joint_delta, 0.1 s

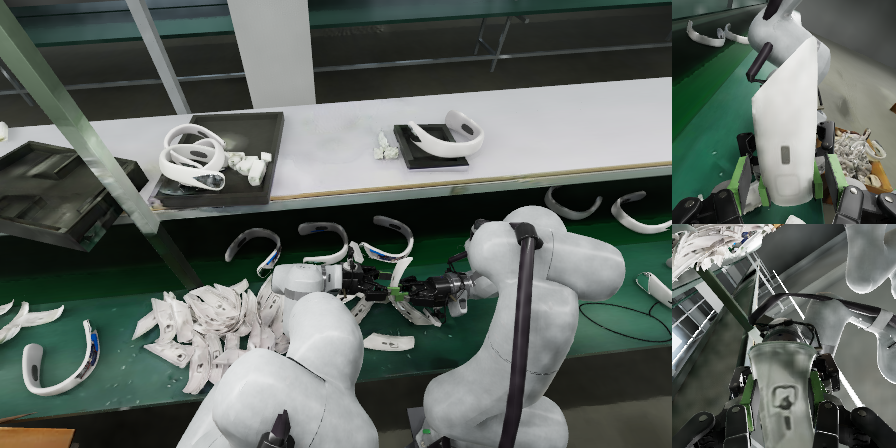R joints -16 23 -12 -141 63 70 44, 345 -177 223, -7 99 13, -86 -12 49, 44. L joints 63 -35 -93 -147 -124 89 113, 361 -170 256, -2 -98 -21, -92 -7 40, 68. Camera -81 21 1073, 64 -4 -76, -10 -99 -3

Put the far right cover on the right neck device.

R500500500500500500500460 L502497497503494501490501
